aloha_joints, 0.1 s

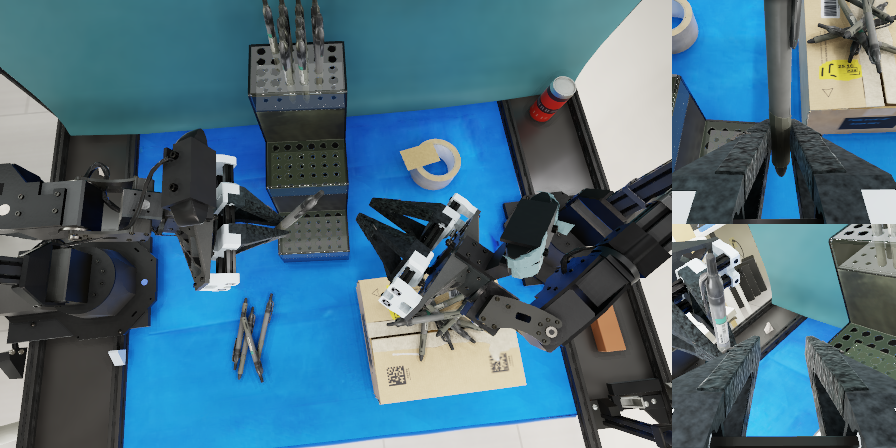R joints 32 -6 17 -94 76 120, -20 -39 384, 69 72 -1, 68 -66 -33, 25. L joints -2 -26 26 0 33 -3, -11 75 337, -2 -84 -55, -100 0 4, 8. Camera -146 18 779, 29 -3 -96, -11 -99 0
[-0.032, -0.460, 0.459, 0.000, 0.576, -0.054, 0.14, 0.551, -0.109, 0.292, -1.636, 1.328, 2.103, 0.45]

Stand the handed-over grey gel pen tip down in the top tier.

[-0.019, -0.375, 0.352, -0.004, 0.538, 0.006, 0.00, 0.598, -0.089, 0.302, -1.673, 1.367, 2.149, 0.47]
